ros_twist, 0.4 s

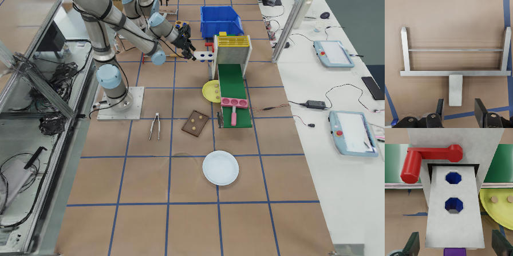R 451 -123 157, 68 -1 -73, 0 -100 1, 86. L 213 560 94, -2 -14 -99, 98 -18 1, 41. Camera 427 -1124 998, 0 50 -87, 100 -1 -1

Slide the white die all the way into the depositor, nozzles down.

right_twist: {linear: {x: 0.001, y: 0.000, z: 0.001}, angular: {x: 0.00, y: 0.00, z: 0.01}}
right_gripper: {position: 0.086}
left_twist: {linear: {x: 0.000, y: 0.000, z: 0.000}, angular: {x: 0.00, y: 0.00, z: 0.00}}
left_gripper: {position: 0.042}
